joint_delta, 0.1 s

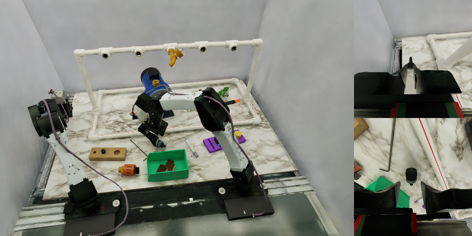R joints 48 124 99 -50 -2 -8, 292 28 63, 14 22 -97, 84 -55 0, 58. L joints 26 129 71 47 32 5, 554 489 82, 98 -10 -17, -10 -100 0, 17. Camera -425 22 886, 71 -9 -70, -12 -99 0

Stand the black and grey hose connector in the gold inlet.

R499509497519500501501 L500500500500500500483
